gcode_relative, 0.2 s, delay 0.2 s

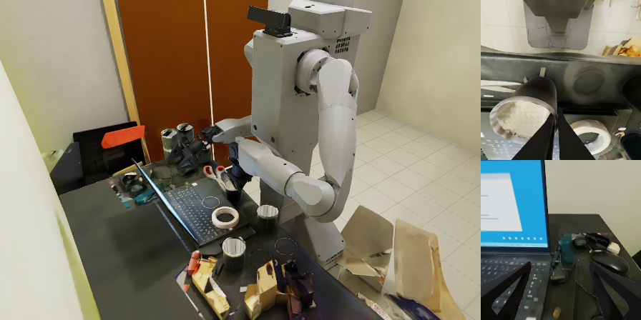R 449 -231 145, 93 4 -36, 3 -100 -1, 89. L 268 17 80, 0 0 -100, -5 100 0, 5. Camera 863 914 970, -46 -69 -56, -83 56 0

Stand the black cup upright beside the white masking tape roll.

T2 G91 G1 X-1.7 Y-0.3 Z0.7 A-0.3 B-0.3 C0.0 S0.0
